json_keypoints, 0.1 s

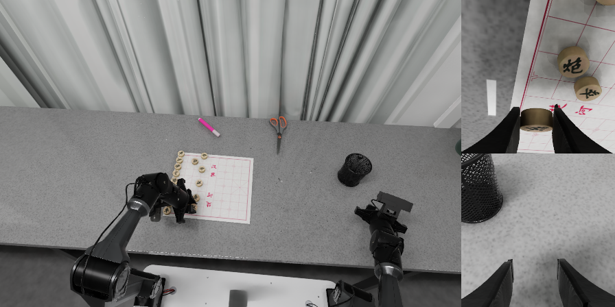R 256 -414 78, 70 -29 -65, -38 -93 1, 36. L 237 193 57, 9 -37 -92, 99 14 4, 25. Camera -116 43 905, 56 3 -82, 6 -100 0
{"right": {"points": [171.9, -379.3, 155.9, 267.0, -388.3, 78.0, 245.9, -440.2, 78.4]}, "left": {"points": [226.4, 237.7, 167.6, 259.2, 196.2, 57.6, 215.0, 189.8, 55.9]}}

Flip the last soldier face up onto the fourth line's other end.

{"right": {"points": [171.8, -379.5, 155.9, 266.9, -388.4, 78.1, 246.0, -440.1, 78.5]}, "left": {"points": [226.5, 237.0, 164.6, 252.7, 194.8, 53.8, 215.5, 189.7, 53.3]}}
